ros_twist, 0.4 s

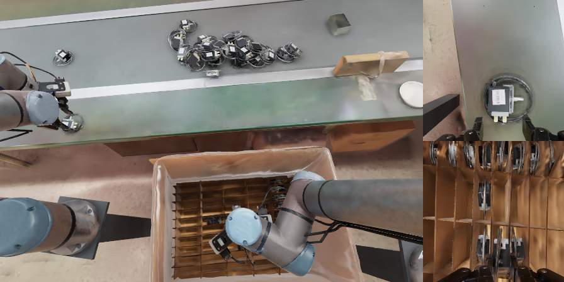R 57 10 -84, 0 -1 -100, -97 -22 0, 24. L 340 648 62, 0 0 -100, 100 6 0, 52. Camera 50 52 737, 35 10 -93, 12 -99 -6

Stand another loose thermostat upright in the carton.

right_twist: {linear: {x: 0.000, y: 0.001, z: -0.039}, angular: {x: 0.00, y: 0.00, z: 0.00}}
right_gripper: {position: 0.000}
left_twist: {linear: {x: -0.004, y: 0.012, z: -0.025}, angular: {x: 0.00, y: 0.00, z: 0.00}}
left_gripper: {position: 0.052}
